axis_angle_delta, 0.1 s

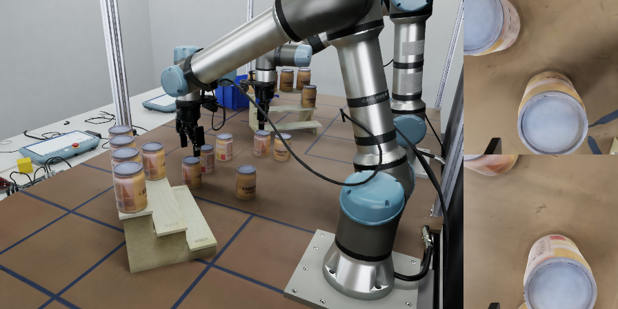R 466 -162 120, 0 0 -100, 26 -96 0, 87. L 567 182 123, 0 0 -100, -87 49 0, 87. Camera -47 1052 593, 43 -80 -41, -88 -47 0

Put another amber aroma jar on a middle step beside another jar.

right position: 0.0 0.0 -1.2; rotation: -0.73 -0.21 0.65 0.1; gripper: 8.8
left position: 0.2 -0.4 -1.2; gripper: 8.8
